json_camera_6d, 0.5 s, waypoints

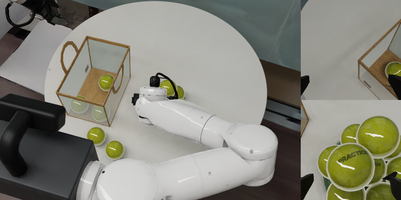R 16 -3 1224, 4 -6 100, 100 7 -4, 88. L -313 -297 1206, 51 20 84, 48 74 -47, 87. Camera 1165, 1 -54 -84
{"right": {"position": [0.016, -0.003, 1.224], "rotation": [0.067, -0.996, -0.066, 0.997, 0.070, -0.036], "gripper": 0.088}, "left": {"position": [-0.313, -0.297, 1.206], "rotation": [0.714, -0.641, -0.282, 0.482, 0.742, -0.466], "gripper": 0.087}}

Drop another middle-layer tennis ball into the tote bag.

{"right": {"position": [0.019, -0.004, 1.272], "rotation": [0.070, -0.996, -0.061, 0.997, 0.072, -0.038], "gripper": 0.047}, "left": {"position": [-0.313, -0.297, 1.206], "rotation": [0.713, -0.641, -0.283, 0.482, 0.742, -0.466], "gripper": 0.088}}
